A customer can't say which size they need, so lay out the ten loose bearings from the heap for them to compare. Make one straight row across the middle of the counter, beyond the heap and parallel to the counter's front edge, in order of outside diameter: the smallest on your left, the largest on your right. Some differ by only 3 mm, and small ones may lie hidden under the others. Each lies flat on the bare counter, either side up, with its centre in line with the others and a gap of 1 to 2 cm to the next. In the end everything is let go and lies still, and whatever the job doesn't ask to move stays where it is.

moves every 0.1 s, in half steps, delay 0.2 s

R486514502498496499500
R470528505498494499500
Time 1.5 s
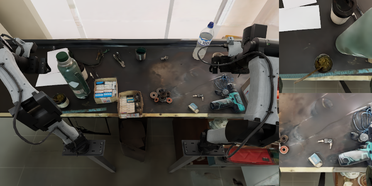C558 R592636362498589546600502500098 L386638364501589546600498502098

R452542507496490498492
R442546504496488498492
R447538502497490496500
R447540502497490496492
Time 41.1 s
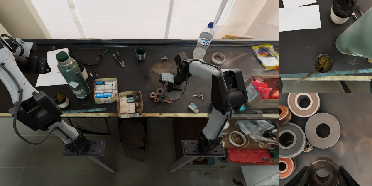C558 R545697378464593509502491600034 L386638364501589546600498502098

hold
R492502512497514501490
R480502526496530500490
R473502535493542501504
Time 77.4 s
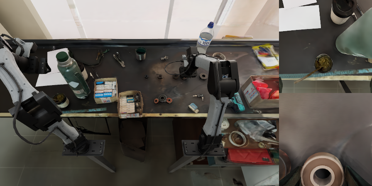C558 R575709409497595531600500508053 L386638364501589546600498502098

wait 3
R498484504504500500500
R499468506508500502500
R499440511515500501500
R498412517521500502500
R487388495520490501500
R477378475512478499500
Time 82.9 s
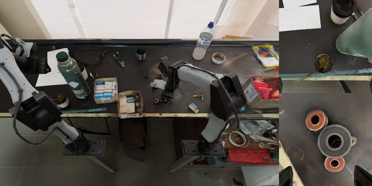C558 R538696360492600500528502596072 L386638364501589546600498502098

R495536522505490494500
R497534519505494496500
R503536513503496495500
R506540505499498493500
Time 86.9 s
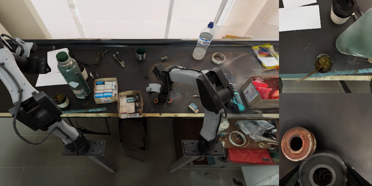C558 R536707365496600502518499598051 L386638364501589546600498502098

R488430514516500513490
R492440512515500510490
R495456504510500507490
R496466503506500505490
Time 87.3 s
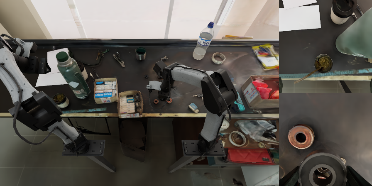C558 R535701366493600506518495598051 L386638364501589546600498502098

R496470503506500505490
R495470504508500506490
R496472503506500505490
R496472503506500505490
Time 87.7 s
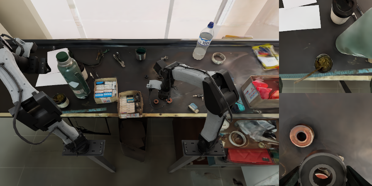C558 R535700366493600506518495598051 L386638364501589546600498502098

R496476503506500505490
R496484503
R500494500
hold
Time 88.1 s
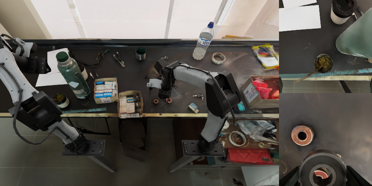C558 R534697367491599509518493598051 L386638364501589546600498502098

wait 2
R520502513500504500490
R542502528499510502490
R562504541500516504490
R570504547501518507490
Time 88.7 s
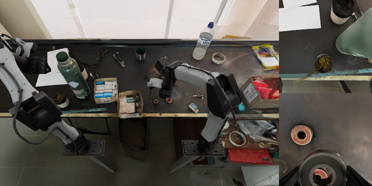C558 R536696368490599509520493598051 L386638364501589546600498502098

R567504548503518508490
R565506549502518510490
R563508548501518512490
R564508551501520512490
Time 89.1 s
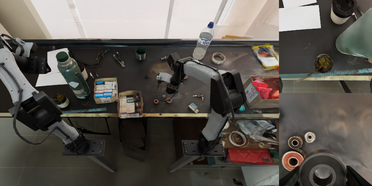C558 R548696375488599511532493594051 L386638364501589546600498502098

R539510538500512509490
R539516538498514508490
R546524542497516510490
R561526552496522512490
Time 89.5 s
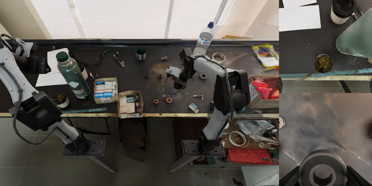C558 R558694382485598515543493590051 L386638364501589546600498502098

R545524539496516507490
R542522537495516509490
R546522542497516510490
R559524551496522512490
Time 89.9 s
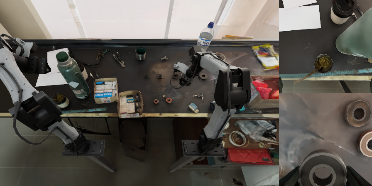C558 R568694389482597518553494584051 L386638364501589546600498502098

R545526535495516509490
R542528535495514509490
R549526541494516511490
R557528547496518512490
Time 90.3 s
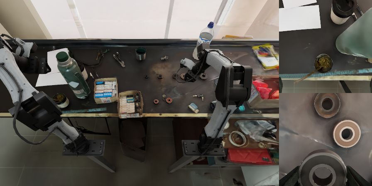C558 R577694396480596521562495578051 L386638364501589546600498502098

R560538545494518511490
R548546538493512510490
R536548534494508508490
R521544520492504507490
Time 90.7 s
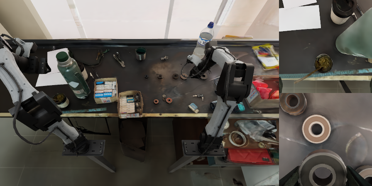C558 R586695403479595525569497572051 L386638364501589546600498502098

R510546512493502505490
R503548511494500503490
R502554510494500503490
R503552511
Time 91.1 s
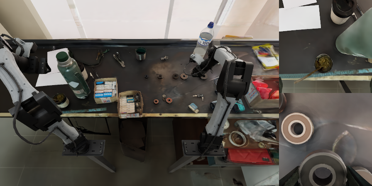C558 R590698407478594524572499570051 L386638364501589546600498502098

R504548509
R503546508
R503546508
R502548505
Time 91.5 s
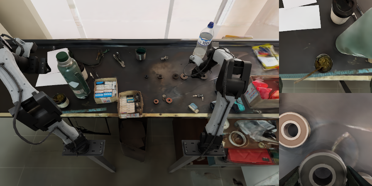C558 R591702408478595524572500570051 L386638364501589546600498502098

R501546503
R502540501
R501538498494500503490
R501536498494500503490
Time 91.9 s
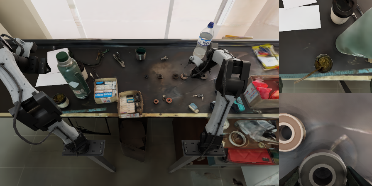C558 R591704409478594524572499570051 L386638364501589546600498502098

R499536497494500503490
R499536497494500503490
R499530497
R501516498
R500504500
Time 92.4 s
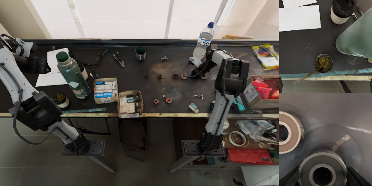C558 R591707409477595522572501570051 L386638364501589546600498502098

hold
hold
hold
R500500500501500498514
R500500500501500498509
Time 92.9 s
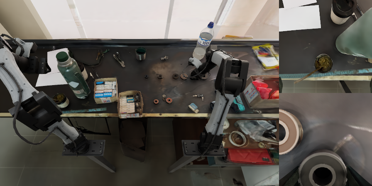C558 R591708409476595522572502570051 L386638364501589546600498502098

R501502498500500500505
R499502497
hold
hold
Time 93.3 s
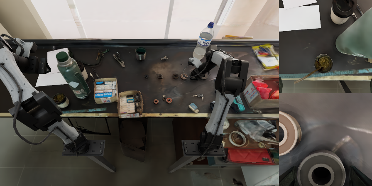C558 R591708409476594523572501570060 L386638364501589546600498502098

R499502497
R500486500503500499500
R501470503508500497500
R503442508513500496500
R503414513521500495500
R486394493516496495500
R468388470510494494500
R453418451504494493500
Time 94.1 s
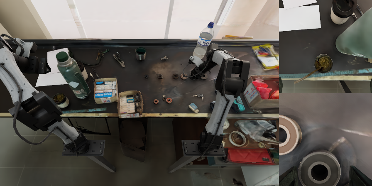C558 R591703410477594527572498570060 L386638364501589546600498502098

R439448444502492492500
R438476432495492493500
R442490429493494492500
R445490429491496491500
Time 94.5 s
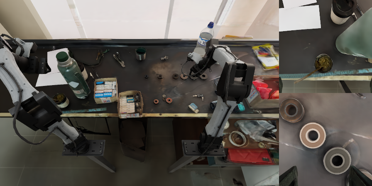C558 R584692404477593527567495574060 L386638364501589546600498502098

R446488430494496490500
R445488431494496490500
R446490430494496490500
R448492430494496490500
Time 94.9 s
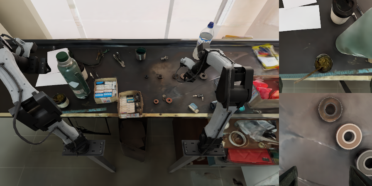C558 R573692393478595521562497578060 L386638364501589546600498502098

R449494429491498491500
R449494429491498491500
R451494430494498490500
R452496428494498490504
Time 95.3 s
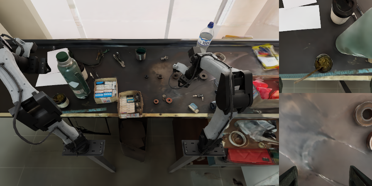C558 R563692383480597516557498582060 L386638364501589546600498502098

R455496425494500490500
R456498423494500490500
R462512426496500491500
R464524430496502491500
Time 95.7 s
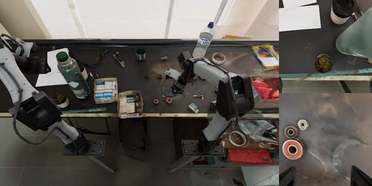C558 R553693372482598511552500585063 L386638364501589546600498502098

R477524445497504492500
R489532469501506494500
R502538488503506495500
R506538492500506496500
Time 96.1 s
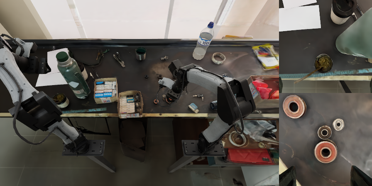C558 R546697361484599506549503587063 L386638364501589546600498502098

R507538490498504495500
R507540490498504495500
R508540488497504494500
R508534488497504494500
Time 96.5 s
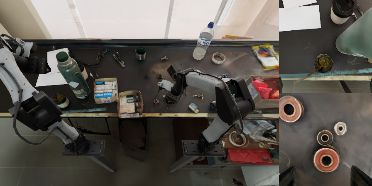C558 R546702362484598508550501587063 L386638364501589546600498502098

R505528494497502494500
R504526497497502494500
R504524502498502495500
R503522504498502495500
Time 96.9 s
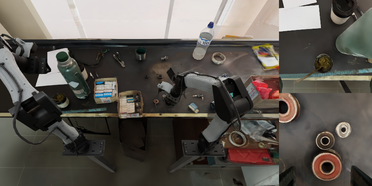C558 R546706361484598508550501587063 L386638364501589546600498502098

R504516502498502495500
R505512498498502495500
R504506500
R504504502
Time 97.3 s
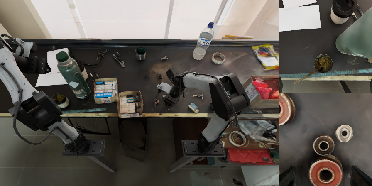C558 R545708362485599506550502587063 L386638364501589546600498502098

R504504502
R504504502
R504504502
hold
hold
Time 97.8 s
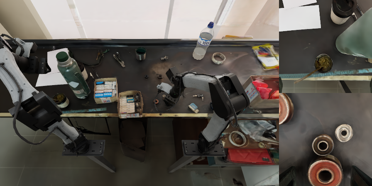C558 R546709362485599507550502586063 L386638364501589546600498502098

hold
hold
hold
hold
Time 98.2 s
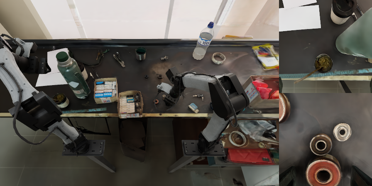C558 R546709362486599507551501586063 L386638364501589546600498502098

R498500499500500500466
R498500499500500500466
R500500500500500500484
R501500498500500500494
